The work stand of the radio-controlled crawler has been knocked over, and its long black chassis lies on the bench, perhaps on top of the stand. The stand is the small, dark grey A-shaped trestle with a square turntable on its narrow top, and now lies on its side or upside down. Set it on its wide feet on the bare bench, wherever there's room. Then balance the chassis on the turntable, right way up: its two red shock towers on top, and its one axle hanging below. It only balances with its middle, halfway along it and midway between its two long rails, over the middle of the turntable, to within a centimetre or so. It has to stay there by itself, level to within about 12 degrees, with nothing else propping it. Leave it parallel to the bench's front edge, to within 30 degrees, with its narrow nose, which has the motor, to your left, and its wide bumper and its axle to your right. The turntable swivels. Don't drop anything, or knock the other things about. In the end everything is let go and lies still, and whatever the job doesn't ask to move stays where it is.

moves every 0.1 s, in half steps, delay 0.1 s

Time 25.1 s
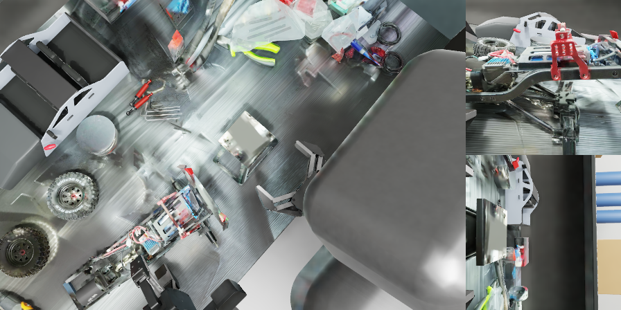C579 R511697289424499565565500576106e611657291 L455709239450547573544586474071e444617164

R526502478e520488472 L496486501490502488505
R526502478e522486468 L496486501490504488500
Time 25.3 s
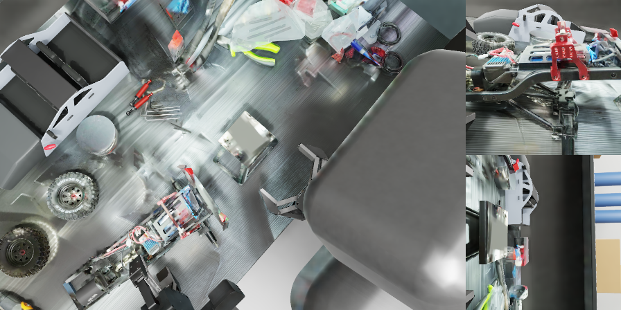C579 R513697288424498565565500576106e612656289 L455708239454553571548583470076e445614162

R522504486 L497488503493504492500
R519502486 L496488501493502492500
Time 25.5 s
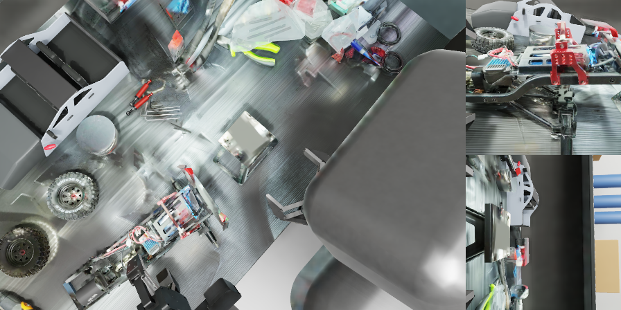C579 R515697286424499565565500576106e614655286 L454707239457557570550579466076e445611160

R520500483 L498488501491502489500
R524500479 L496484501489504491500
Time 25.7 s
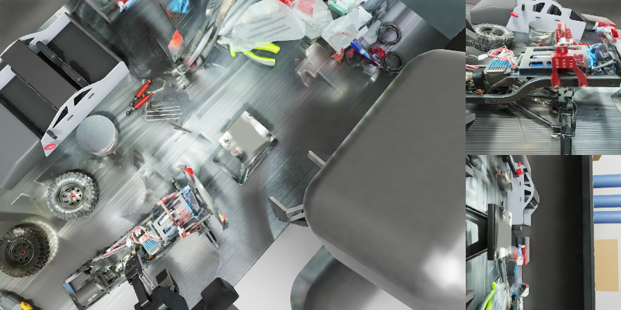C579 R517697284424498565565499576106e615655286 L454707239460561568553576463076e446609158

R524500479e516486473 L497486503489504491500
R518502484e516488470 L497488503493502492500
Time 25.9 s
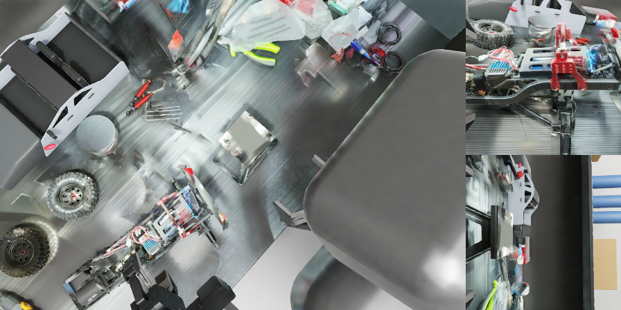C579 R519697282424498565565500576106e616654284 L454706239463566566555573459076e447606156

R512504492 L494484505488504486508
R504502499 L493480504479508479508
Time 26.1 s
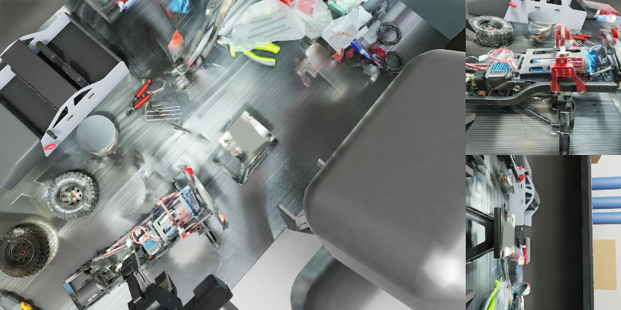C579 R521697281424499565565500576106e617653282 L455705239467570563558568455077e449604153

L484474512479508479509
L481476514479508479505
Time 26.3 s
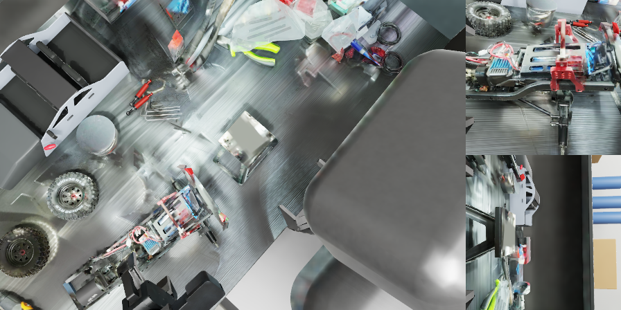C579 R521697281424499565565500576106e617653281 L454704238476578557562558447083e451601151

L480480517480508477506
Re504496486 L480482517483506480500
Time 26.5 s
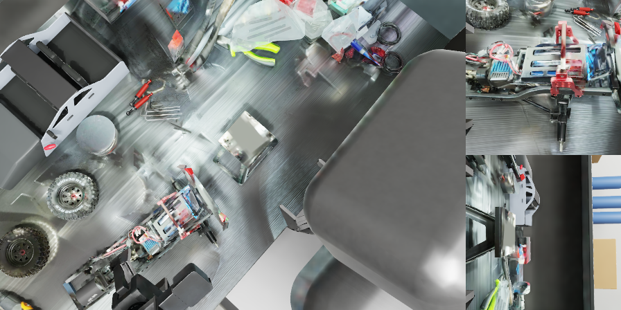C579 R521697281424499565565500576106e617653281 L454703239485585551565547440087e452599149

Re505494485 L479488513488504489500
L484492512489504491500
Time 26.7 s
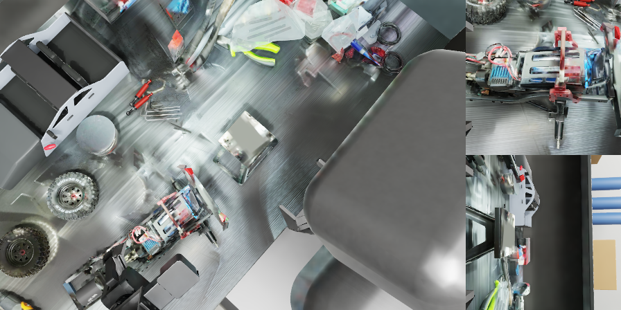C579 R521697281424499565565500576106e618652280 L452702240492589546567539437090e452599150

L488496510487506488500
L485494513488506489500
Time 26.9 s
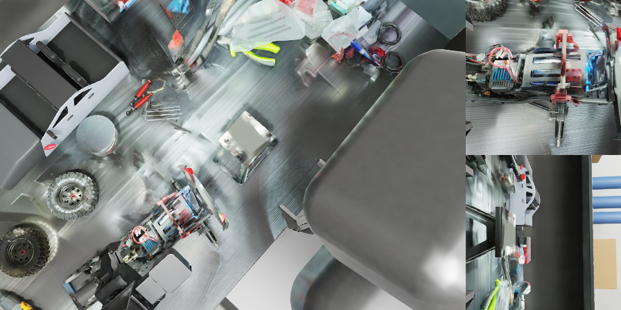C579 R521697281424499565565499576106e618652279 L451701241497591541567533434090e450599151

L485496513491504492500
L488496510492504491507
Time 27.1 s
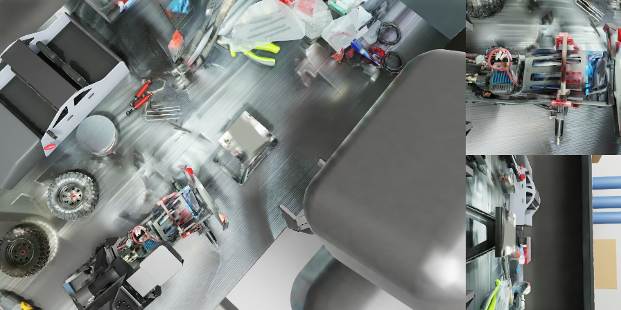C579 R521697281424499565565500576106e618652279 L450701242501593537567527431090e449599153

L489496509492504491507
L487496509491502492505
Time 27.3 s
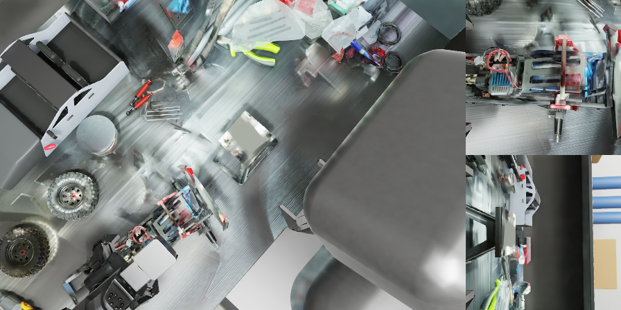C579 R521697281424499565565500576106e618652279 L450701242505594534567522429093e447600154

L489498509491502492500
L488498508491504492500
